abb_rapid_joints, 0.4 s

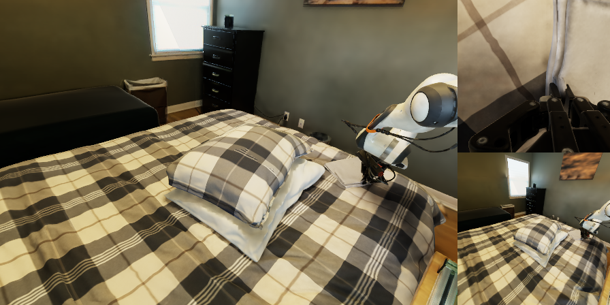R joints -40 61 -14 -87 43 156 30, 576 438 48, 10 22 -97, 40 89 24, 9. Camera -544 190 712, 57 64 -51, 77 -64 6
MoveAbsJ [-40.1,61.1,-13.9,-87.2,42.6,155.5,30.2], vmax, fine, tool0;
g_MoveTo 9.2;

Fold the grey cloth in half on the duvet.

MoveAbsJ [-37.8,53.5,-17.5,-96.5,40.6,152.6,31.2], vmax, fine, tool0;
g_MoveTo 0.3;
